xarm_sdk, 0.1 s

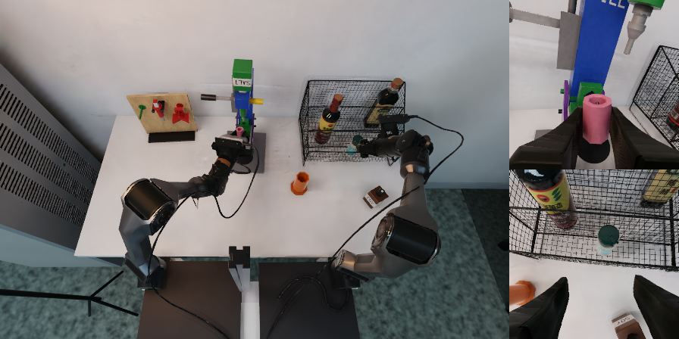R 355 -384 221, 50 6 -86, 12 -99 0, 64. L 425 34 187, 93 -34 -15, -31 -93 19, 24. Camera -110 0 965, 46 -2 -89, 0 -100 2
right.set_servo_cartesian([354.8, -384.0, 220.8, 179.9, -30.5, 7.2])
right.set_gripper_position(546)
left.set_servo_cartesian([424.6, 34.0, 186.7, 128.2, -75.7, 32.3])
left.set_gripper_position(201)

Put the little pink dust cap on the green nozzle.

right.set_servo_cartesian([354.8, -384.0, 220.8, 180.0, -30.5, 7.2])
right.set_gripper_position(554)
left.set_servo_cartesian([429.4, 29.0, 204.8, 123.9, -81.5, 37.0])
left.set_gripper_position(81)
